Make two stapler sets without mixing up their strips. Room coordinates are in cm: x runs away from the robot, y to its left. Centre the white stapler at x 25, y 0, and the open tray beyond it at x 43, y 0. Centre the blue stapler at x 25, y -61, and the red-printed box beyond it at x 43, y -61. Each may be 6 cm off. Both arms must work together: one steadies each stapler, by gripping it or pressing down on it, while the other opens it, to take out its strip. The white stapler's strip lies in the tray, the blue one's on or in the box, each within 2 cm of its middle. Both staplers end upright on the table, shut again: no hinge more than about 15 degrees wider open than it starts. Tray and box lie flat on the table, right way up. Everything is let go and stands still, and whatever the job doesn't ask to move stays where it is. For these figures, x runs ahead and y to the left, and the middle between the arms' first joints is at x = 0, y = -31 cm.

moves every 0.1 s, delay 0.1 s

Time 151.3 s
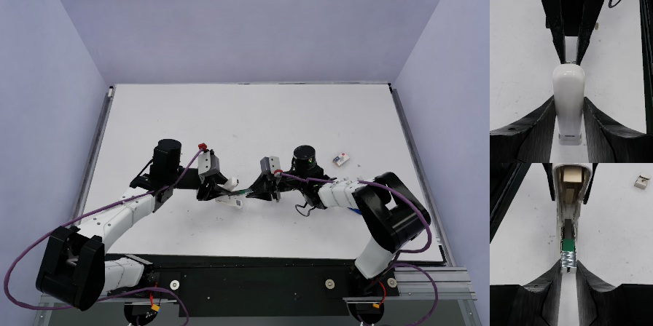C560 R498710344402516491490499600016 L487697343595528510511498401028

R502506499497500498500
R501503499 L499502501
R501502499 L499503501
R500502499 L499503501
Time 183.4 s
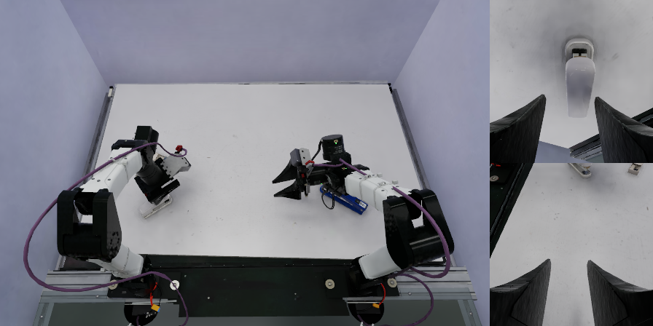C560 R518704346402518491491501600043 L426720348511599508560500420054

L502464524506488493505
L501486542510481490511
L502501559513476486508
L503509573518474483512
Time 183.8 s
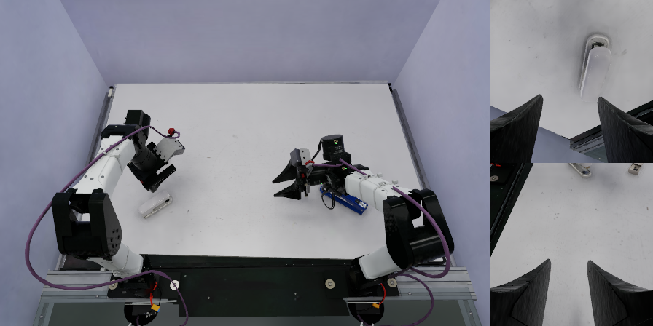C560 R518704346402518491491501600043 L424712355512598514568502427063

L502507584522473481507
L501501585525475481510
L500496583525478482506
L502492566521484485505
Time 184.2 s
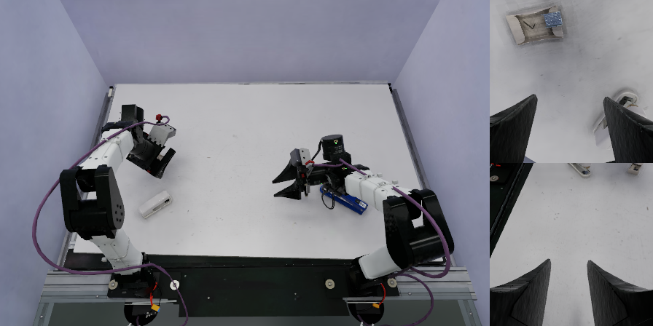C560 R518704346402518491491501600043 L421722373516594529585501448075

L505489551518490488500
L507484536514495491500
L509480526512498493500
L508480519509500494500
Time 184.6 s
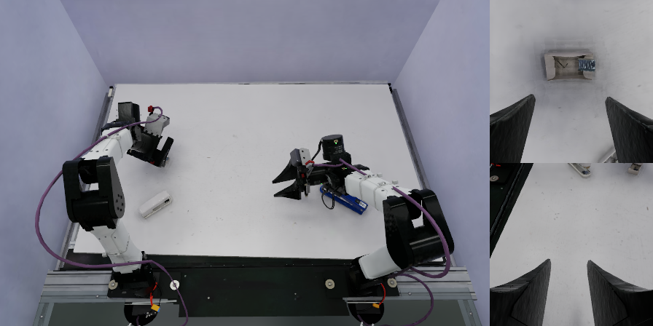C560 R518704346402518491491501600043 L419725384518589541591501459078

L508482516508500494500
L508482514507501495500
L507482513507501495500
L507483513506501495500
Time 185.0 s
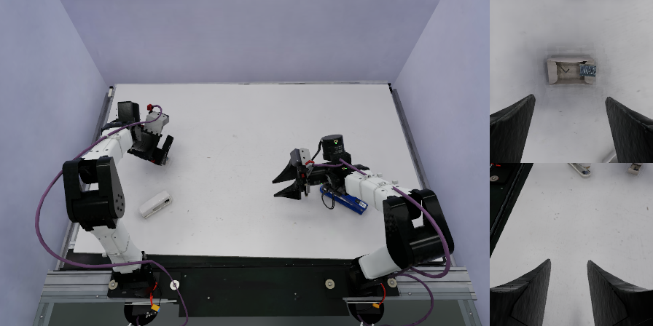C560 R518704346402518491491501600043 L420724385518589542591500459078

L507483512506501495500
L507483512506501495500
L507482512506501495500
L507483512506501495500
L507483512506501495500
L507483512506501495500
L506483512506501495500
L506483512506501495500
L505483512506501496500
L505484511506501497500
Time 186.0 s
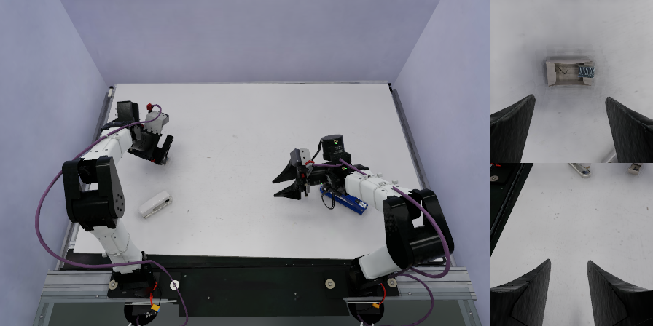C560 R518704346402518491491501600043 L420724385520588542591499459078

L505485511506500497500
L505485511506500497500
L505485510505500497500
L505485510505501498500
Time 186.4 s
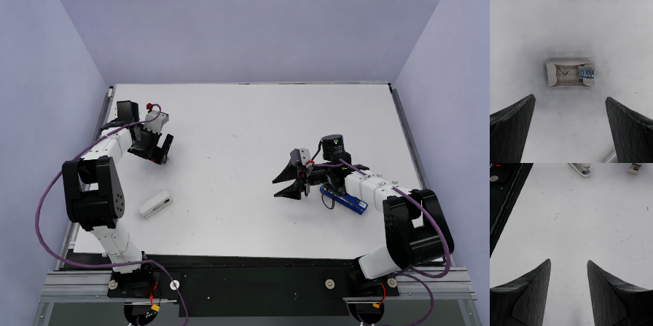C560 R518704346402518491491501600043 L420724385520588543591499459078

L505485509505501498500
L505485509505501498500
L505485509505501498500
L504485509505501498500
L504485509505501498500
L504486509505501498500
L504487508504501498500
L504487507504501498500
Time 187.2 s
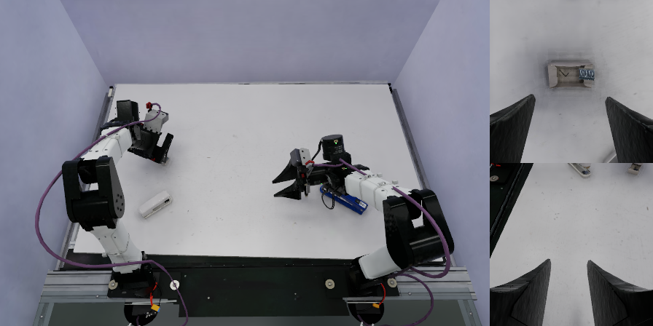C560 R518704346402518491491501600043 L420723386520588544591499459078

L504488507504501498500
L504489506504501498500
L504489506504501498500
L504489506504501498500
L504489506504501498500
L504489506504501498500
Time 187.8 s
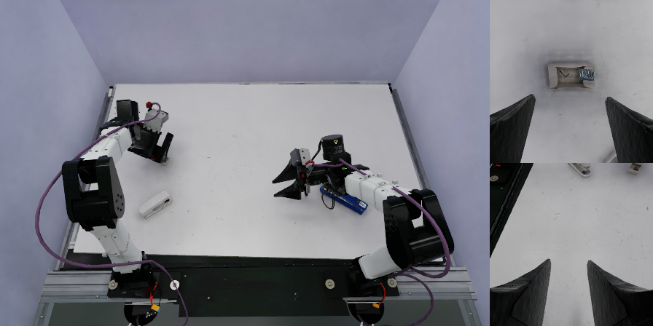C560 R518704346402518491491501600043 L420723386521587544591499459078

L503489506503501499500
L502490505503500499500
L501491504
L501494501
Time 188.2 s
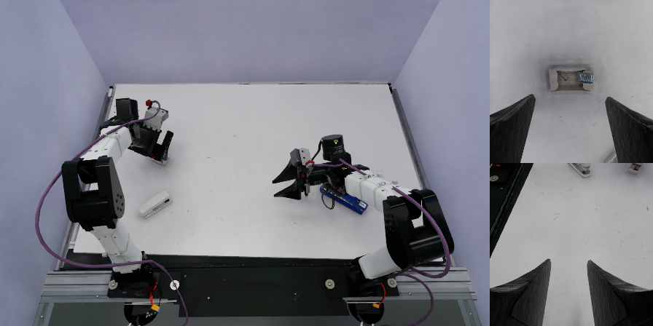C560 R518704346402518491491501600043 L421722388522586546591498459078

L501495500
L501495500
L500503501501499500500
L500511502501497500500
L500520503501497500500
L501529500500497500500
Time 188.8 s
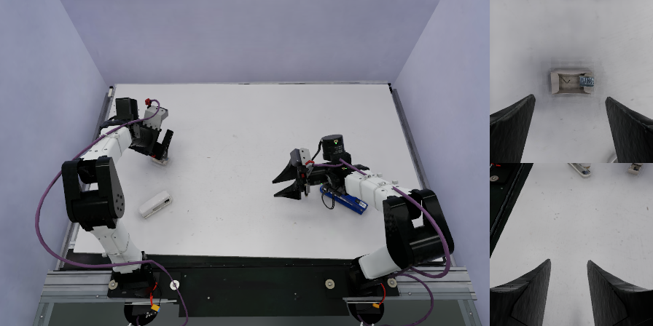C560 R518704346402518491491501600043 L421721389522585548592499460078

L501535497498498501500
L501537497497498501500
L500532497497498501500
L499526497497498501500
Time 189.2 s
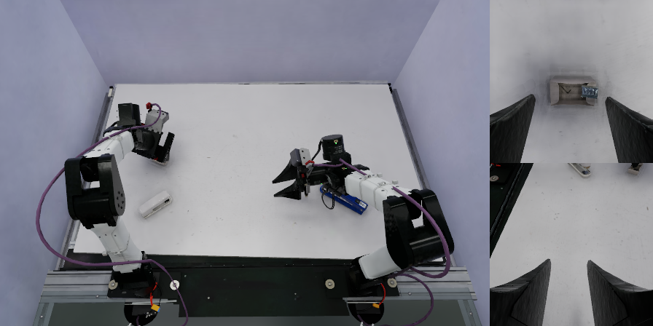C560 R518704346402518491491501600043 L421727390522584549592498462078

L499519496497499502500
L499516495497499502500
L499515493497499502500
L499515492496499502500
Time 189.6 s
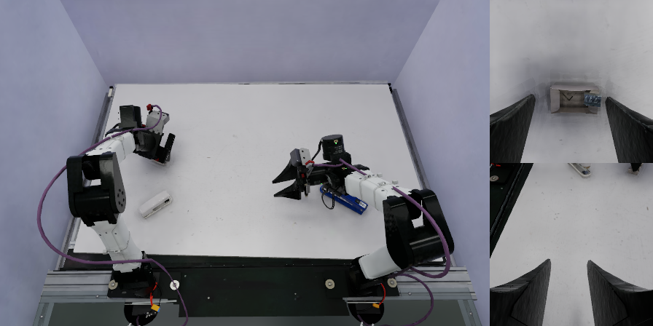C560 R518704346402518491491501600043 L421729391522584550593499462078

L499515491496499502500
L499515491496500502500
L499515491496500502500
L499515490495500502500
L499515490495500502500
L499515490495500502500
L499515490495500502500
L499515490495500502500
L499515490496500502500
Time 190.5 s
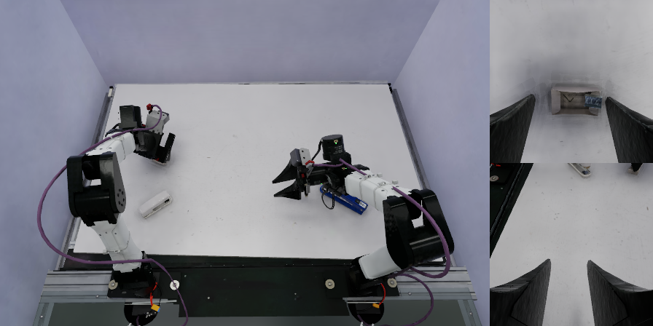C560 R518704346402518491491501600043 L421730391522583551593499462078

L499511492496500502500
L500506496
hold
hold
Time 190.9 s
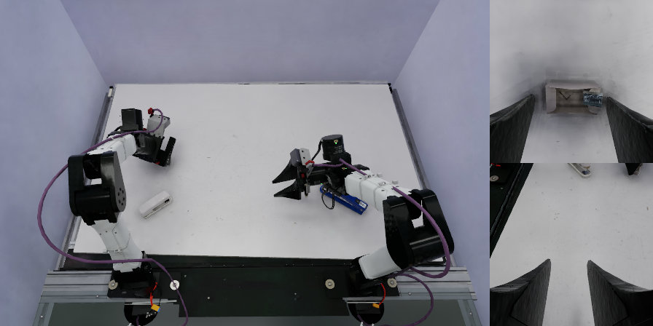C560 R518704346402518491491501600043 L421733389521585548593498463078

L500501500500500501492
L500501500500500501492
L500501500500500501484
L501501500500500500484
L501501500500500500484
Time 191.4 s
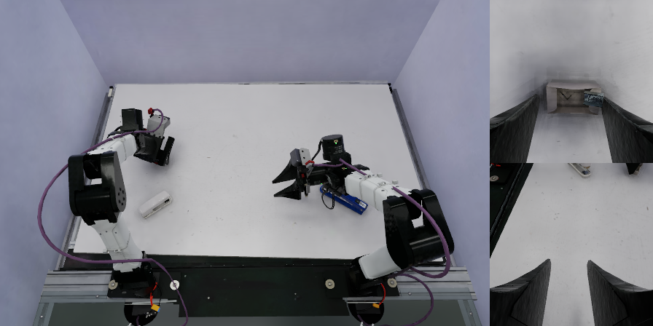C560 R518704346402518491491501600043 L421733389520585548593499463064

L501501500500500500484
L501501500500500500484
L501501500500500500484
L501501500500500500492
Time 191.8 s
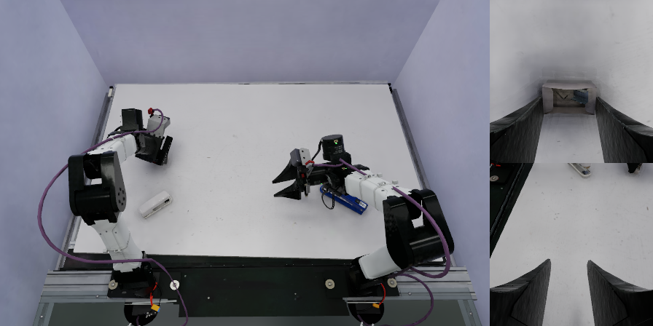C560 R518704346402518491491501600043 L421733389520585548593499463054

L501501500500500500492
L501501499500500500492
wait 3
L500492499
L500482499
L501472499498500497490
L501461499497500495490
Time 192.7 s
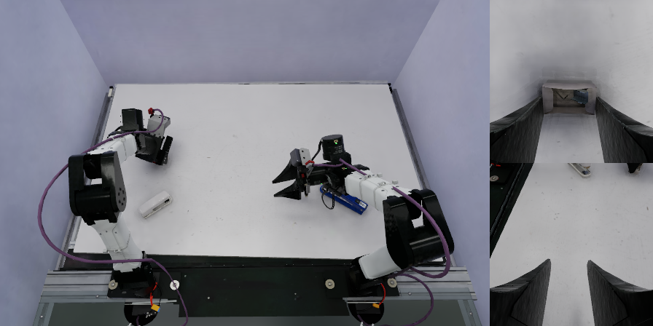C560 R518704346402518491491501600043 L421733389520586548593499463054

L501459501497500491490
L502462501497500487490
L503471497495500484490
L501478495494500482490
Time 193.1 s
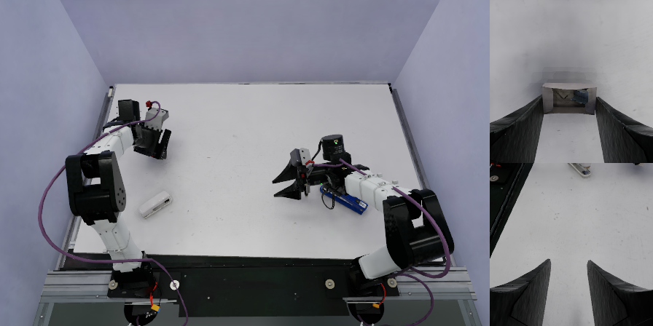C560 R518704346402518491491501600043 L421725390525586545592493462054

L504482496493500480490
L506485495492501479490
L508484495492501478490
L509481496493501477490
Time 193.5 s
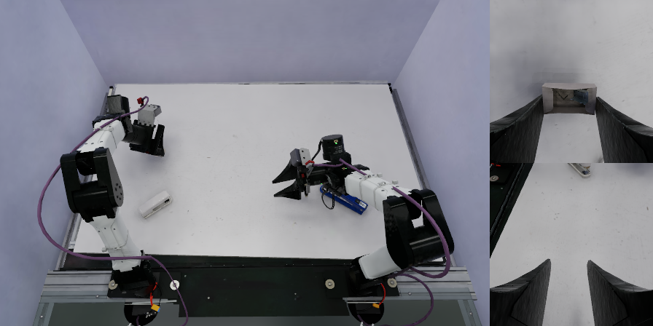C560 R518704346402518491491501600043 L421723390537584541591478464054

L509479496493501476490
L509478496493501476490
L508477495493501476490
L509476495494501477490
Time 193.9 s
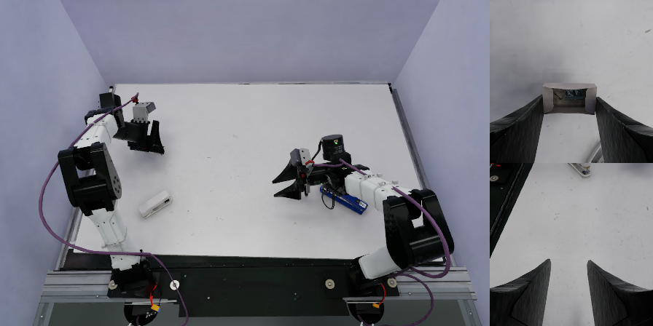C560 R518704346402518491491501600043 L421721391551579536585460466054

L508478494496501482490
L507481495497501486490
L504484495499501492490
L501487497500501497490
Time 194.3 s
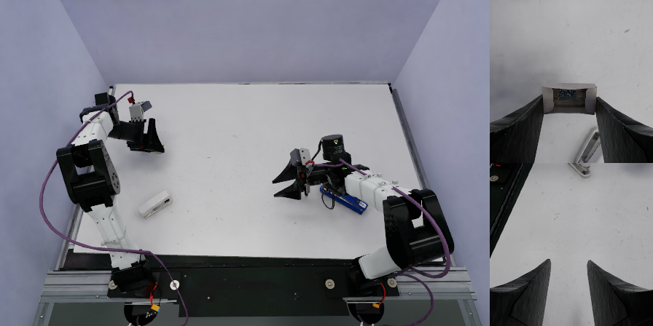C560 R518704346402518491491501600043 L423719390560573532580448469054

L499489497501500499490
L497490497501500501490
L497490497
L497490497
L498489498
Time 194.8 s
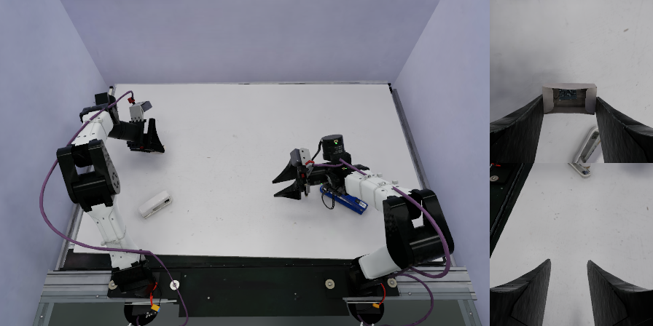C560 R518704346402518491491501600043 L423719390560574532580448470054

L498489497
L499489498
L499489498
L499489498
L499489498
L499489498
L499489498
L499489498
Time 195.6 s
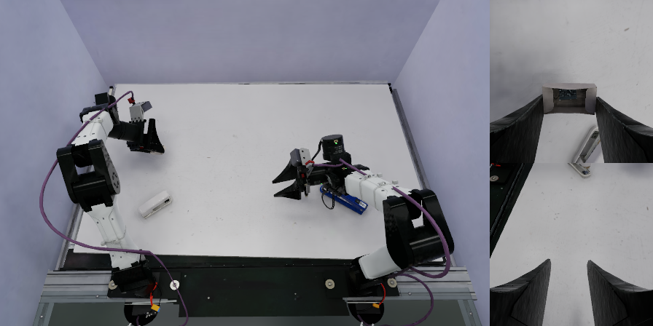C560 R518704346402518491491501600043 L423719389560574531580448470054

L499490500
L498491501
L498493502
L498495502
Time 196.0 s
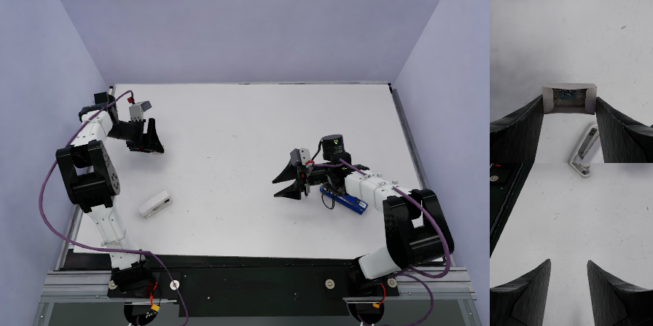C560 R518704346402518491491501600043 L423718389560574531580448470054

L498495502
L498495502
L498495502
L498495503
L498495503
L498495502
L498495502
L498495502
L498495502
L498498503505500505490
L498502503507500510490
L497507503509500516490
L497513504509500520490
